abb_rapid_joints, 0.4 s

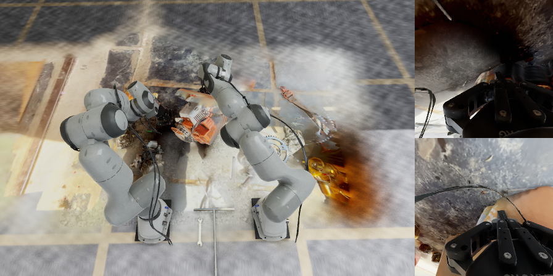R joints -140 -61 144 -65 58 105 -151, 671 28 69, -19 36 -91, -55 -81 -20, 0. L joints 40 25 -38 -127 -18 135 144, 502 227 81, -16 -47 -87, 81 -56 16, 0. Camera -193 16 1232, 46 0 -89, -2 -100 -1
T_ROB_R: MoveAbsJ [-139.6,-61.2,144.0,-64.9,57.8,104.8,-150.8], vmax, fine, tool0;
T_ROB_R: g_MoveTo 0.0;
T_ROB_L: MoveAbsJ [39.9,24.7,-38.2,-127.1,-17.6,134.6,144.3], vmax, fine, tool0;
T_ROB_L: g_MoveTo 0.0;

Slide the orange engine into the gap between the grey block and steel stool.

T_ROB_R: MoveAbsJ [-139.3,-61.1,144.3,-65.0,57.5,103.6,-150.8], vmax, fine, tool0;
T_ROB_L: MoveAbsJ [40.1,24.1,-39.1,-128.6,-19.5,134.6,144.2], vmax, fine, tool0;
